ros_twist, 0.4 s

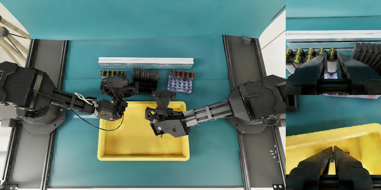R 2 -95 31, 47 -28 -84, -17 -96 22, 2. L 149 111 95, 93 -4 -35, -4 -100 3, 19. Camera -158 24 806, 29 -1 -96, 0 -100 1

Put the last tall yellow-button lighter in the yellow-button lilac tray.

right_twist: {linear: {x: 0.000, y: 0.001, z: 0.001}, angular: {x: 0.01, y: 0.00, z: 0.00}}
right_gripper: {position: 0.001}
left_twist: {linear: {x: 0.000, y: 0.002, z: 0.000}, angular: {x: 0.01, y: 0.00, z: 0.00}}
left_gripper: {position: 0.004}
